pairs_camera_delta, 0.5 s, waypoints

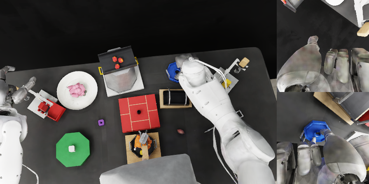R 178 -93 1145, -3 31 95, -22 93 -31, 31, tips -42 -75 198, -40 -114 198, -19 -77 100, 0 -79 94, 19 -84 81. L -405 -51 904, 35 -47 81, -90 -40 16, 74, tips -54 58 200, -53 144 200, -17 76 101, 2 78 95, 21 81 85. Camera 1073, 0 -32 -95

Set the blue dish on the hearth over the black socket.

R: position x=-1 y=+1 z=+5 rotation rx=+0.2 ry=-0.3 rz=-0.5 grip=-17 thumb thumb_x=+2 thumb_y=-4 thumb_z=-1 index index_x=+1 index_y=+4 index_z=-1 | L: position x=+0 y=+0 z=+0 rotation rx=+0.0 ry=+0.0 rz=+0.0 grip=+3 thumb thumb_x=+0 thumb_y=+1 thumb_z=+0 index index_x=+0 index_y=+0 index_z=+0 ring ring_x=+0 ring_y=+0 ring_z=+0
